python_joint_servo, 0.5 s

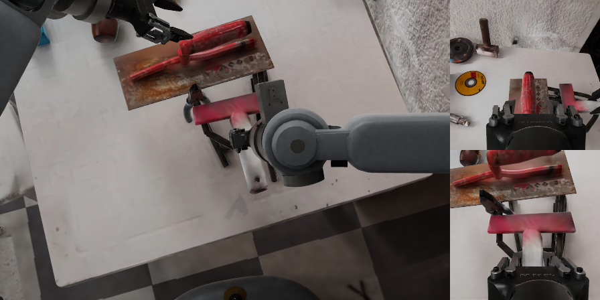R joints 12 50 -67 119 143 -10 70, 422 -58 137, 33 15 -93, 7 -99 -13, 36. L joints -14 -54 50 -66 -41 36 64, 604 23 261, 5 -66 -75, -98 -18 9, 58. Camera 145 25 1151, 24 -4 -97, -16 -99 0
right.servo_j([0.204, 0.866, -1.174, 2.072, 2.494, -0.170, 1.218])
right.gripper.move(0.036)
left.servo_j([-0.239, -0.947, 0.875, -1.152, -0.723, 0.623, 1.121])
left.gripper.move(0.058)

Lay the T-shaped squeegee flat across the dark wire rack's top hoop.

right.servo_j([0.204, 0.867, -1.176, 2.073, 2.492, -0.169, 1.217])
right.gripper.move(0.058)
left.gripper.move(0.059)
